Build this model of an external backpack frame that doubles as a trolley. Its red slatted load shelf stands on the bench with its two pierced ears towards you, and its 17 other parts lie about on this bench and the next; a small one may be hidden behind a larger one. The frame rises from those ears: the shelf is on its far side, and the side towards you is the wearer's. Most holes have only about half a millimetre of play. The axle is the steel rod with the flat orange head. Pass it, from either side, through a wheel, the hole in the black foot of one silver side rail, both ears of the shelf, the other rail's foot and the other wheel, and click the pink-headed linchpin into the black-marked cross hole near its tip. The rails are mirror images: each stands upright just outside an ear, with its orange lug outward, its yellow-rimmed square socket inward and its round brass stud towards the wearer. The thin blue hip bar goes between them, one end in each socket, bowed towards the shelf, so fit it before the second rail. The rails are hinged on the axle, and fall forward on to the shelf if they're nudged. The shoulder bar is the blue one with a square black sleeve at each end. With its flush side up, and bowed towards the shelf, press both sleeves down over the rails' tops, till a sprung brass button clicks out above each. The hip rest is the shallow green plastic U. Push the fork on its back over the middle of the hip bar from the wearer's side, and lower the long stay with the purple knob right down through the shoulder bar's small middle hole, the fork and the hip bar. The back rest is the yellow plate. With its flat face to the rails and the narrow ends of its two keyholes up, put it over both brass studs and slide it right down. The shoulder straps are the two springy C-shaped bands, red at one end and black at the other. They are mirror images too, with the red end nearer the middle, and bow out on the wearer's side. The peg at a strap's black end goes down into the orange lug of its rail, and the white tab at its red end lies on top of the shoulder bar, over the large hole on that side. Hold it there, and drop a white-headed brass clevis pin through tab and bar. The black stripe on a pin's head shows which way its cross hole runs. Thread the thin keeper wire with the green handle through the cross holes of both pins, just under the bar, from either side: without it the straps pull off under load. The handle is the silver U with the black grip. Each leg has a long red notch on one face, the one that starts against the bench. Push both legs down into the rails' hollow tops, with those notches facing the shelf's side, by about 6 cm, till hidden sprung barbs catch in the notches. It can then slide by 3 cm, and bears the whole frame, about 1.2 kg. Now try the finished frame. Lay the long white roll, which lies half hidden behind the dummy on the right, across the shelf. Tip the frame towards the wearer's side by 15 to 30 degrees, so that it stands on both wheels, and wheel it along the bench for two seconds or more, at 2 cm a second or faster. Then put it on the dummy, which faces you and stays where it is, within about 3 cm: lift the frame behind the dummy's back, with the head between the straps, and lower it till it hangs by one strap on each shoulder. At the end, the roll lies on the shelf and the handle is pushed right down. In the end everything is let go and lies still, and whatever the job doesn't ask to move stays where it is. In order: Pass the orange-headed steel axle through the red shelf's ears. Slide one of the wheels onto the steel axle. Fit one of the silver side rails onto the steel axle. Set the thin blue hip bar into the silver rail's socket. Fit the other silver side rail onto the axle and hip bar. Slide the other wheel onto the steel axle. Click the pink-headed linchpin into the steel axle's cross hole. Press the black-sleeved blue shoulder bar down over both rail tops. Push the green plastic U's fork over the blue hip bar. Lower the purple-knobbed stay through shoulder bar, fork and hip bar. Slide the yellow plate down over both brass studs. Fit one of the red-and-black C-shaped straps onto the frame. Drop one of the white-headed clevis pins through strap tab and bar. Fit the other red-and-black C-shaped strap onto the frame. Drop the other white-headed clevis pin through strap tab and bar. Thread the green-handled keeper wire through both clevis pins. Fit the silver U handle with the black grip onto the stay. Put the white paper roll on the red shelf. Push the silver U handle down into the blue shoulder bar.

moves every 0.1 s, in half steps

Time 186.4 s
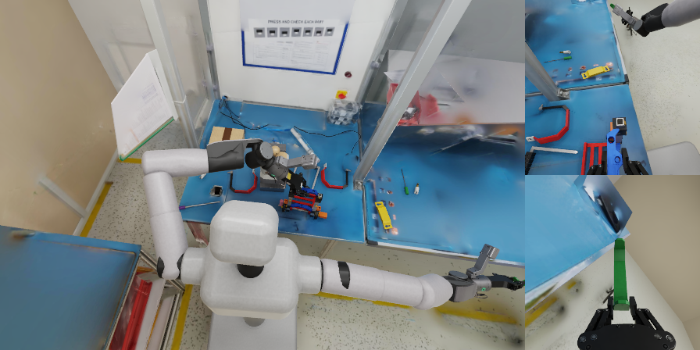C558 R744788309599514503513424437024e617729291 L543745383569571488479503402022e419688372

R472552460492508498490e491528491
R493512492
hold
hold
hold
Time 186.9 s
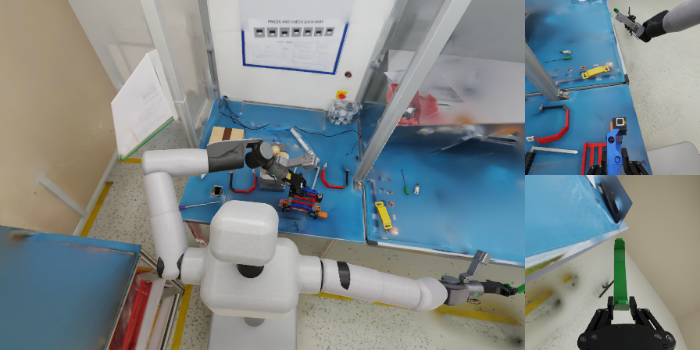C558 R741792306599514501512422438024e615733290 L543745383569571488479503402022e419688372

hold
R476536478488498498490e492518489
R425596432469496495490e479548468
R404622416466494495490e474556461
R440580447483496502490e483534477
R485522485
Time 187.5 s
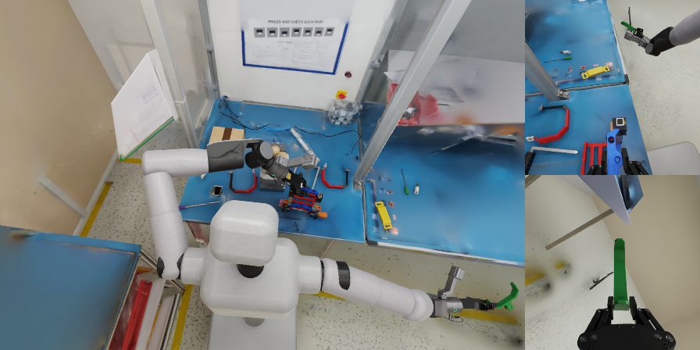C558 R728808294599511502510412453024e612739285 L543745383569571488479503402022e419688372

hold
hold
hold
R498504504497500501490e500502500
R490514506494496503490e499502497
R476530510488492505490e497502494
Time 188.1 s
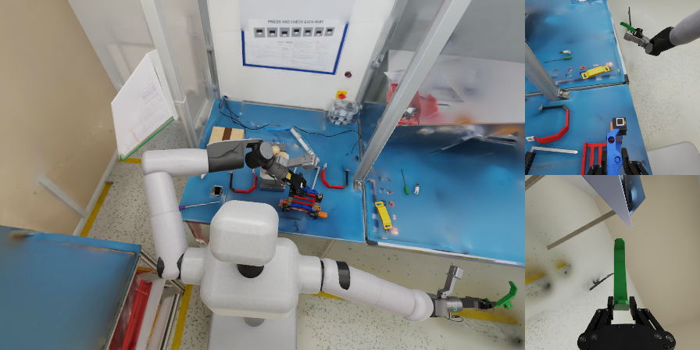C558 R727809296599512504512411457024e612739284 L543745383569571488479503402022e419688372

R462548511480488507490e496504491
R451562515474484511490e495506488
R439572517470480513490e493504483
R426576519468476512490e493504480
R414580520467472511490e494504478
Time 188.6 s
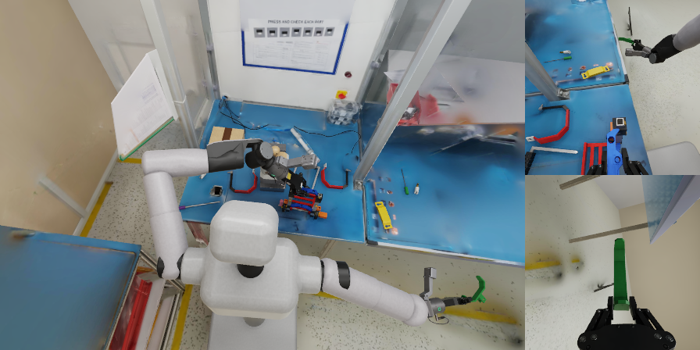C558 R713825302596523518526405484024e611740281 L543745383569571488479503402022e419688372

R402580522465468511490e492504477
R392578523465464511490e491502475
R382574525466462509490e490500472
R373564525469460506490e490500472
R367556528474458506490e489498469
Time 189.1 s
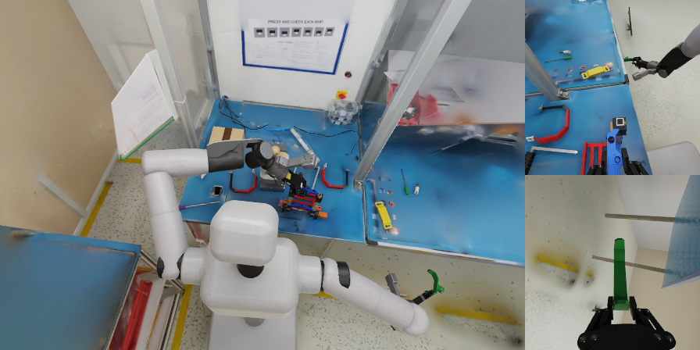C558 R684842311583537542529407524024e608741274 L543745383569571488479503402022e419688372

R362546528478456504490e489496469
R359532526481456501490e489496469
R358522528487458500490e490494472
R359510529491458500490e490492472
R364500529496460500490e490492472
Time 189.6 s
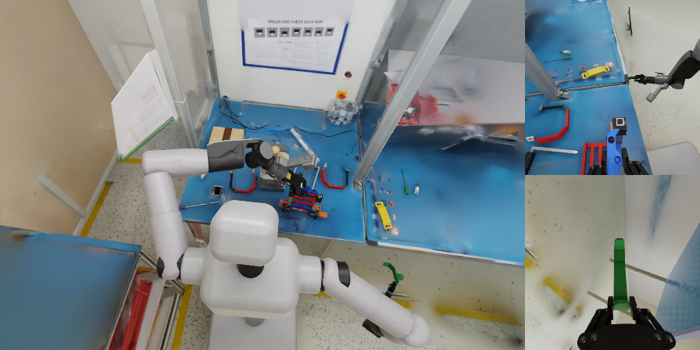C558 R649848320561543566513412545024e606739268 L543745383569571488479503402022e419688372

R375490526499464497490e491490475
R383482523502468496490e492492477
R396478521504472497490e493490480
R412476516505476498490e493490483
R428478511505480498490e494492485
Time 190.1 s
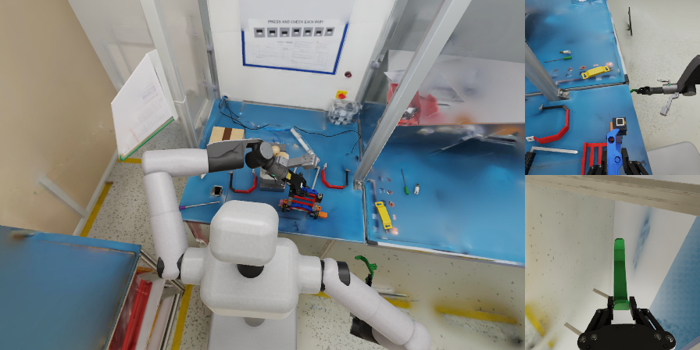C558 R622843327542539582497411545023e604737263 L543745383569571488479503402022e419688372

R448484508503486499490e495494488
R469490503502494501490e498496492
R488496501e499498497
R496498500
hold
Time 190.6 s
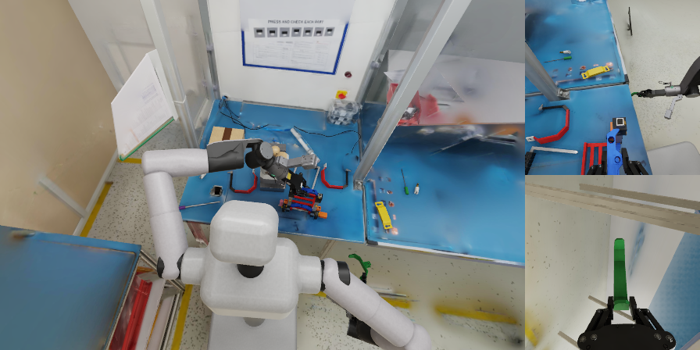C558 R617841328538539584496410543023e604736261 L543745383569571488479503402022e419688372

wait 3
R488498501501496498490e500498500
R464490503501488498490e500494496
R428482507501476498490e500488491
R399470507501468498490e501480489
R377458504503462499490e502476488
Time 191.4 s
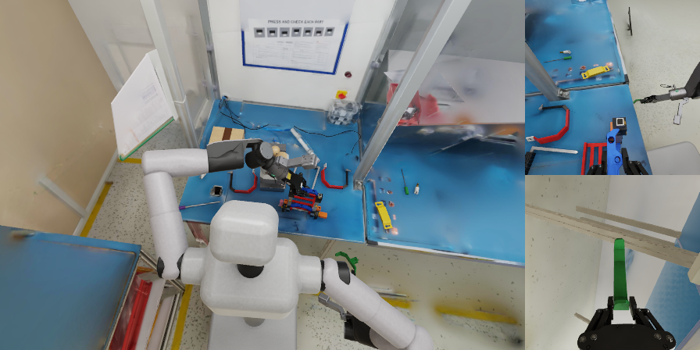C558 R600835330521536591485409539023e604734260 L543745383569571488479503402022e419688372

R360444502507456499490e502472488
R354432496512456499490e500472487
R357422491514458499490e500472487
R366418487517462498490e501472489
R381418485516466500490e502474492
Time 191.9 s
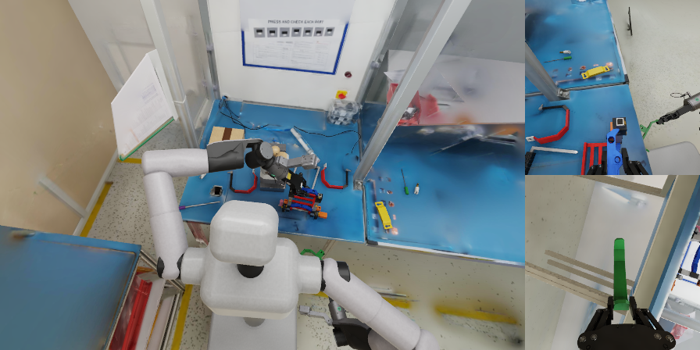C558 R563816329485522596471406517023e604728257 L543745383569571488479503402022e419688372

R401426485515472501490e501476494
R428442486512480499490e500482496
R457464491507488499490e501490498
R486486497e500496500
hold
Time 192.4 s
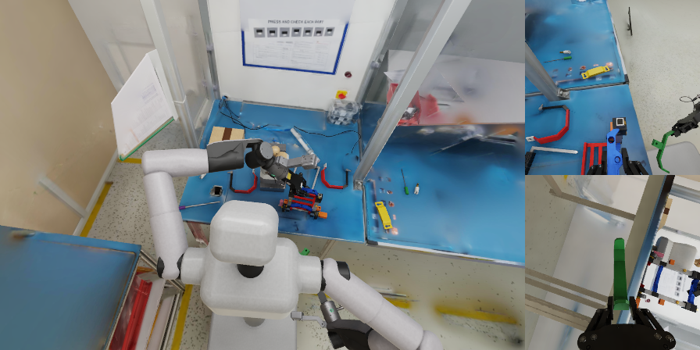C558 R550805327472515595469405506023e605724257 L543745383569571488479503402022e419688372

hold
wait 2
R486484504506494501490e505498507
R463450510516480504490e517492523
R459440509518476505490e521490529
R479468505510488503490e513492518
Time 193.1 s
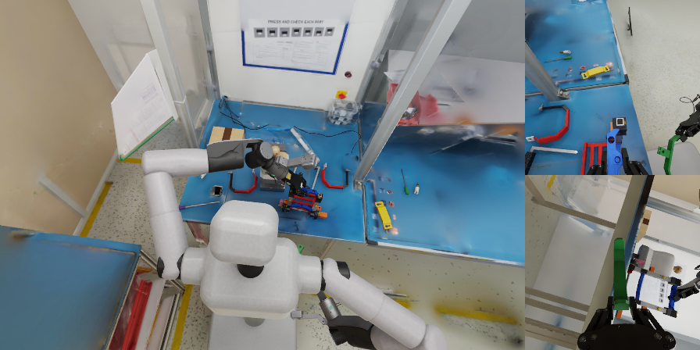C558 R545798329462507592471405495023e607723260 L543745383569571488479503402022e419688372

R496494500
hold
hold
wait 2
R496496500499498502490e500498500
R483484498501492510490e498496495
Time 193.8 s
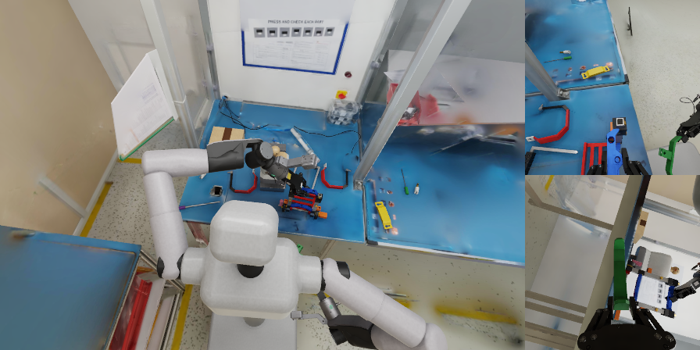C558 R543796329459505591473404493023e607722260 L543745383569571488479503402022e419688372

R468468496502486522490e495494488
R459456496503482529490e491490484
R456448492503478531490e488488480
R461444488501474532490e487486477
R466446484500474530490e486482479
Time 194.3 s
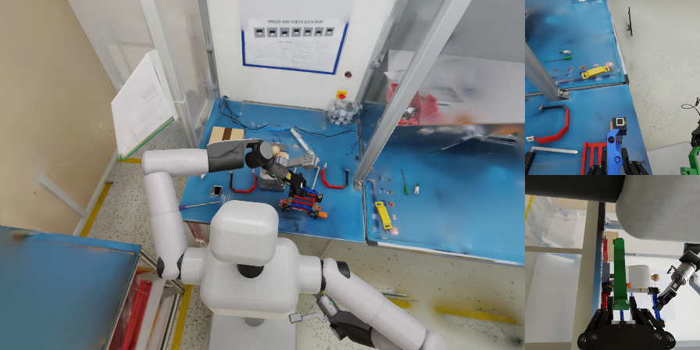C558 R532784326442490581502401489023e605720256 L543745383569571488479503402022e419688372

R473452483500478525490e489486483
R483464486498484520490e491488486
R491476491499490511490e494490490
R497490496e496494495
hold
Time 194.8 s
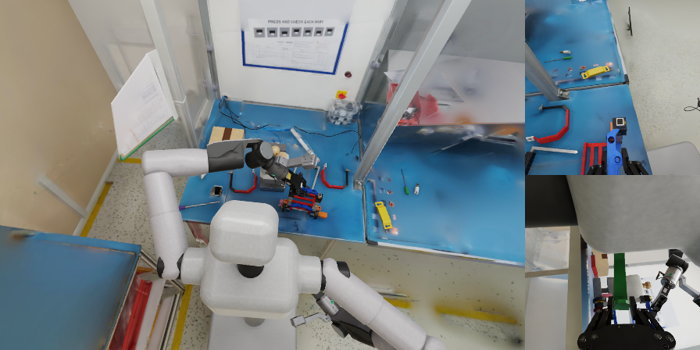C558 R529778323435484574514401491023e603718253 L543745383569571488479503402022e419688372

hold
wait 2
R502500508e498502499
R511508531498500499490e494506494
R521514562496500495490e490514490
R533514586497500494490e485520485
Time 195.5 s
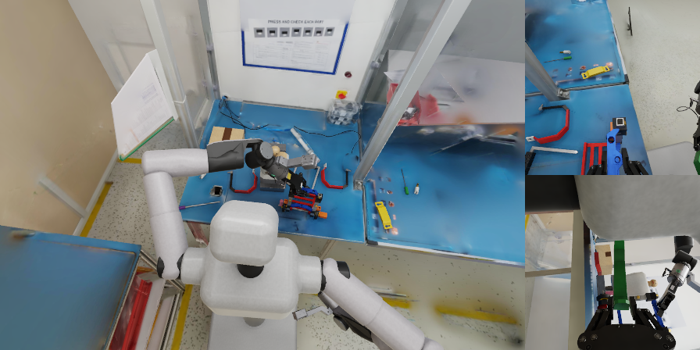C558 R531780329434487574514401494023e602719252 L543745383569571488479503402022e419688372

R543506598497500494490e480526482
R550496602496500491490e478528481
R552484597497498489490e476530482
R552472585499496488490e475532484
R547466569499494488490e477532488
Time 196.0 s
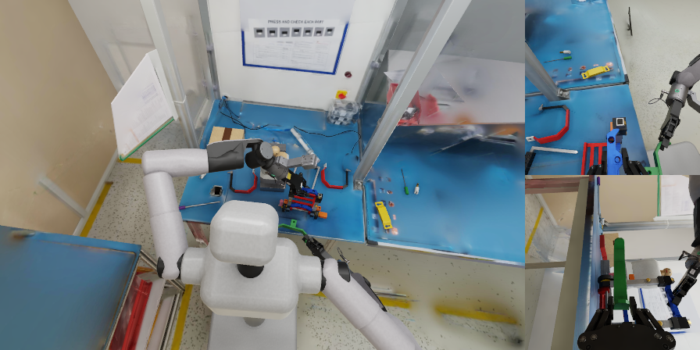C558 R543779353431497572506400501023e597726248 L543745383569571488479503402022e419688372

R540466551499494488490e481528490
R531472535500496491490e484522491
R521480520501498494490e488514496
R509490509e496506498
R503496504
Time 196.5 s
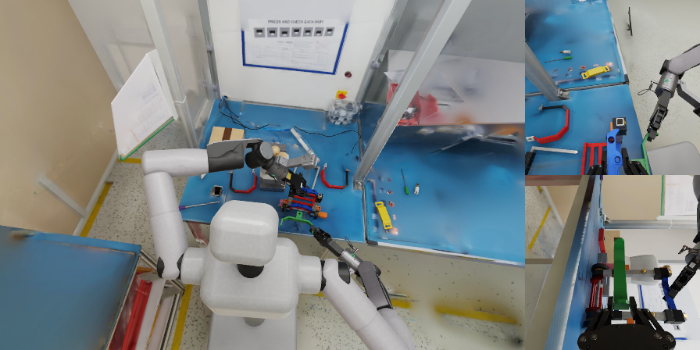C558 R548774358428501570500400502023e594730246 L543745383569571488479503402022e419688372

hold
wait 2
R503504511
R505508521
R507512524
R506512526
